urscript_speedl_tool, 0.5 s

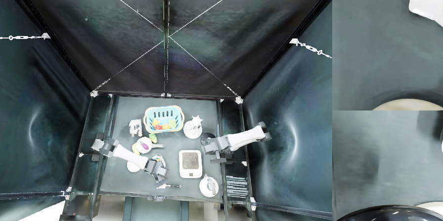R 296 1199 300, -2 98 20, -99 0 -13, 23. L -43 1293 150, 25 97 1, -89 23 -39, 28. Camera 1331, 0 92 39, 100 0 0

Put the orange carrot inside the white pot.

speedl(in_tool([0.000, 0.000, 0.000, 0.00, 0.00, 0.00]), a=5) # right
rq_move(255) # right
speedl(in_tool([-0.001, 0.001, 0.000, 0.00, 0.00, 0.00]), a=5) # left
rq_move(255) # left
